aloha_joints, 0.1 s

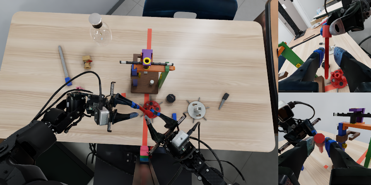R joints -17 35 -43 93 15 3 46, 197 -10 217, 67 71 21, 74 -67 -7, 18. L joints -26 -46 62 73 15 -26 -67, 207 28 199, -7 -100 -1, -89 7 -45, 17. Camera 143 19 762, 22 1 -98, 6 -100 0
[-0.451, -0.807, 1.082, 1.282, 0.256, -0.451, -1.174, 0.19, -0.302, 0.604, -0.755, 1.632, 0.254, 0.058, 0.802, 0.19]

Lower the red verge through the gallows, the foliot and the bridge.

[-0.443, -0.913, 1.085, 1.253, 0.184, -0.429, -1.230, 0.29, -0.329, 0.717, -0.702, 1.764, 0.321, 0.062, 0.720, 0.00]
